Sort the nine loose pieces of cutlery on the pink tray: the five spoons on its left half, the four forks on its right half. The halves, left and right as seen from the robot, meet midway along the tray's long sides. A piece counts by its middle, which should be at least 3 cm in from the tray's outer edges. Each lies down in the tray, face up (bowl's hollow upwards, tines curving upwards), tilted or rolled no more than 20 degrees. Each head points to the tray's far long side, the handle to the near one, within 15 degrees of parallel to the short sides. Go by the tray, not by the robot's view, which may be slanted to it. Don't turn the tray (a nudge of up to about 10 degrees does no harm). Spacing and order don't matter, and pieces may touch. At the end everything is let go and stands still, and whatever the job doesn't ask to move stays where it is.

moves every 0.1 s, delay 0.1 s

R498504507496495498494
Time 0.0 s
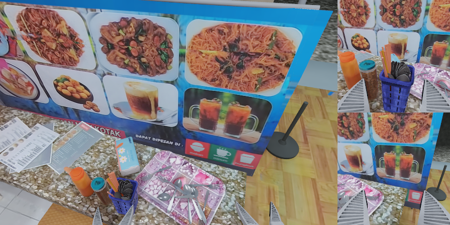C545 R576709334498536593600502501119e561660173 L443709328494536593600499507119e451654166

R496508514492490496494
R490510526488482494486
R487513534485475493489
R487513540486470494484e600577606
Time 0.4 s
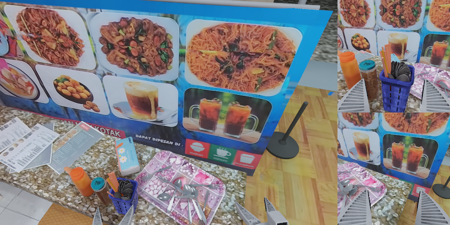C545 R574715339485550586598497518103e574675185 L443709328494536593600499507119e451654166

R489511544488468494489e608543612
R493508545494469493485
R492509540497469494490
R488509533501469491488
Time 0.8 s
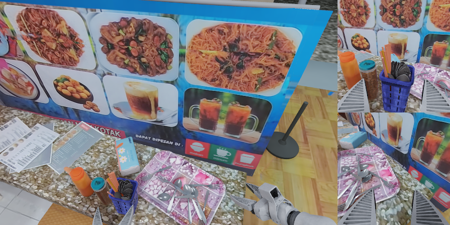C545 R568722353455564563580497560080e608690223 L443709328494536593600499507119e451654166

R486506529505470488493
R483504522508472485492
R483501520511474483500
R480499515513475481495
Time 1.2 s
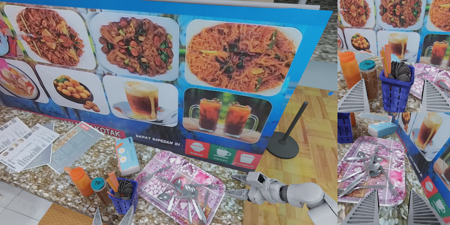C545 R558727362443570544542479588065e626679244 L443709328494536593600499507119e451654166

R479496513514476480500
R477495510513476481500
R477493512513476482500
R478492514514475482494
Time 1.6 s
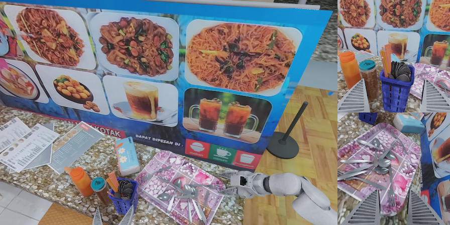C545 R549729363448576538507459591062e631672255 L443709328494536593600499507119e451654166

R477489515514475482494
R476487516513475483495e488507537
R474486517513474484500e484509538
R471490514511473486495
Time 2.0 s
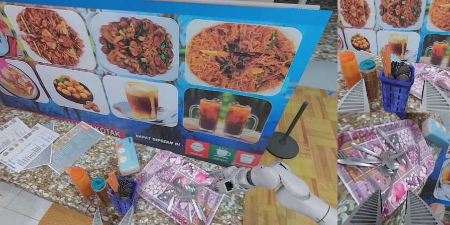C545 R540730365455583533463449578054e628671268 L443709328494536593600499507119e451654166

R472490514511473486500
R473491514510473486500
R472492512509472486500e482492544
R472492513509472486494e481486545
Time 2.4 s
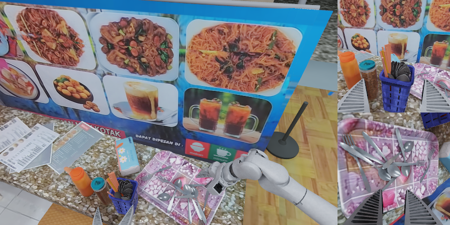C545 R529731367461588527427453549050e620674283 L443709328494536593600499507119e451654166

R475488517510472486494
R473491515508471487495
R472494511507470488500
R472494511507470488495e472474542
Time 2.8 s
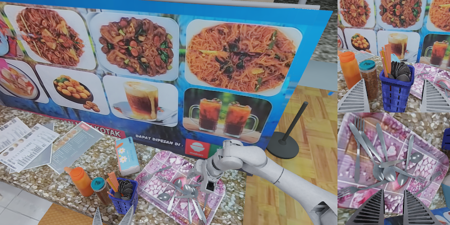C545 R518731370469593522405468504041e607668302 L443709328494536593600499507119e451654166

R472495510506470488500e470468542
R474489517506470489500
R472491514505470490500
R471495509504469490494
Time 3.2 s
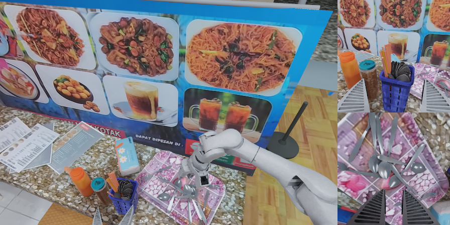C545 R508732373477596516409484462037e591658316 L443709328494536593600499507119e451654166

R472497507503468490494e447466528
R472499506502468490495e441467522
R472496509502469490500
R478506500500478494500
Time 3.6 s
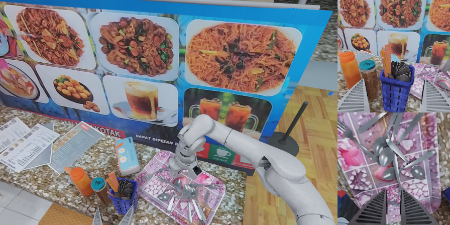C545 R498733376484598512432497427028e572648323 L443709328494536593600499507119e451654166

R486512501500485496500e475483504
R492508499500493498500
R494497503
R498497502
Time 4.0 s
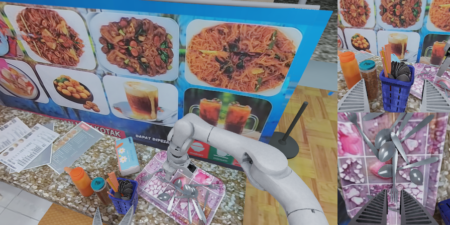C545 R495737375486599510442500418028e564644325 L443709328494536593600499507119e451654166

R498498501
R499498502
R499498502
R499499501
hold
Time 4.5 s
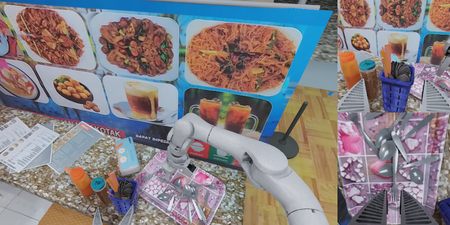C545 R495736376486599510442500418028e563644324 L443709328494536593600499507119e451654166

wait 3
R498515501
R497530502500501500500
R497531498
R498523496e497499500
R500519497e499495501
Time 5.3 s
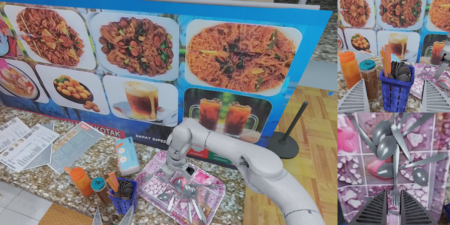C545 R494746376486599510441500419028e562647324 L443709328494536593600499507119e451654166

R498510504
R498511501
R500511499
R501511497e497496501
